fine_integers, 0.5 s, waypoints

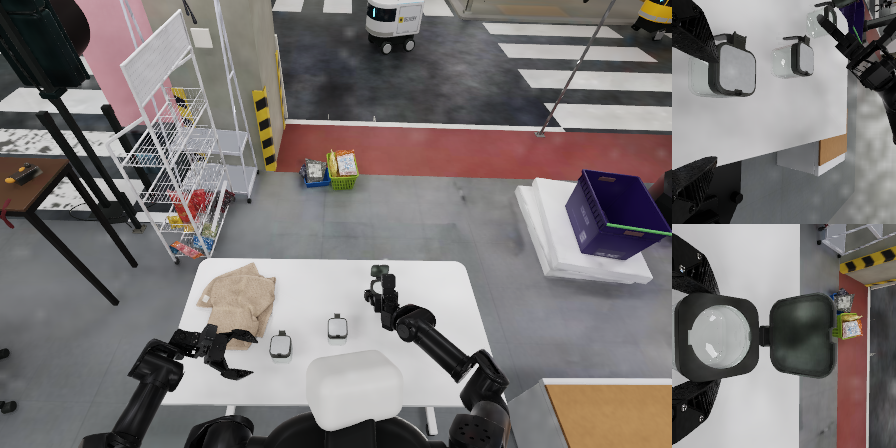R 642 -154 47, 76 2 -64, 3 -100 0, 73. L 329 276 134, 2 -87 -50, -100 -2 0, 92. Camera -63 33 1251, 66 0 -75, 2 -100 2
64242,-15418,4702,-28367,-473,-13189,7336,32856,27623,13371,16049,-15690,9262,9240

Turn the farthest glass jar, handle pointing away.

64315,-15485,4613,-28306,-255,-13266,8572,32860,27628,13360,16059,-15696,9265,9161
